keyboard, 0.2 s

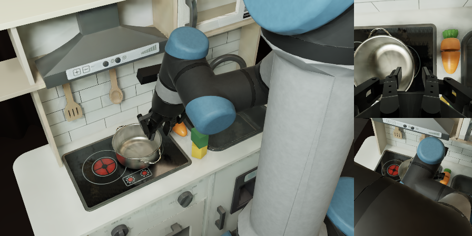R -44 605 609, -22 96 18, 85 10 51, 36. Camera 671, 0 68 74, 100 0 0

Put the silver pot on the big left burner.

> a5 f16 w6 k3 l2 x4
